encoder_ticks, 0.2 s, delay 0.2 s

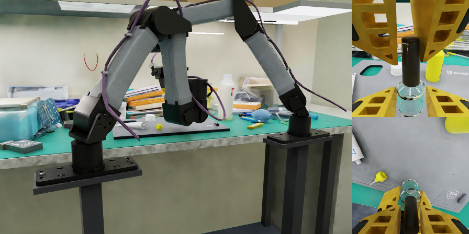R joints 44 124 117 -83 1 33, 301 -23 134, 1 -2 -100, 20 -98 2, 16. L joints -70 128 46 78 -68 -4, 287 -25 88, 100 -4 -2, -4 -100 1, 27. Camera -582 382 238, 89 -42 -19, -43 -90 -1
2552,3455,3378,1101,2061,2418,16,1256,3509,2575,2940,1278,2003,27

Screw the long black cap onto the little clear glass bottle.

2546,3445,3365,1106,2046,2722,2,1255,3508,2575,2934,1272,2003,19
